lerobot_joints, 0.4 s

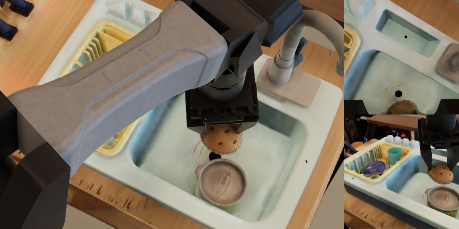R joints -19 106 90 -66 -4 -49, 323 -135 98, 16 2 -99, 49 -87 6, 35. Camera 55 -202 791, 35 18 -92, 46 -89 0
{"j1.pos": -19.3, "j2.pos": 106.0, "j3.pos": 89.7, "j4.pos": -65.7, "j5.pos": -4.3, "j6.pos": -48.9, "grip.pos": 47}

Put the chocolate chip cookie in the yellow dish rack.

{"j1.pos": -13.4, "j2.pos": 102.2, "j3.pos": 87.7, "j4.pos": -67.4, "j5.pos": -3.6, "j6.pos": -43.0, "grip.pos": 39}
